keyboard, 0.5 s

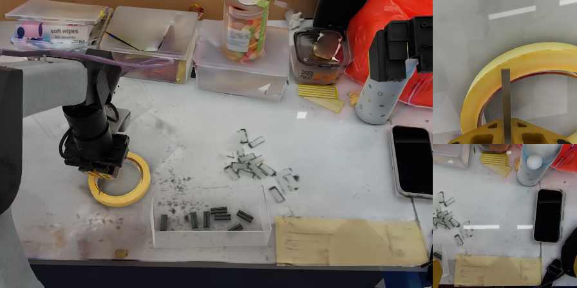R 266 394 398, -1 87 49, 100 -1 3, 94. L -187 686 418, 0 100 -1, 99 0 -15, 4. Camera 707, 1 82 58, 100 -2 0

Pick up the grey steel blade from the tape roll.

L> r19 w2 x4
